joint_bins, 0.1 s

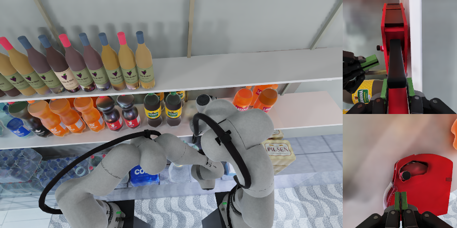R joints -112 -23 125 -141 -1 165 43, 533 -288 85, 26 -26 -93, -40 -90 14, 0. L joints -47 68 -28 -93 137 87 -54, 429 -269 25, 98 -17 -1, -1 1 -100, 25. Camera -126 -9 1116, 57 -3 -82, -8 -100 -2

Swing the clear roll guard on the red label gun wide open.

128 128 128 128 128 128 128 0 128 128 128 128 128 128 128 0
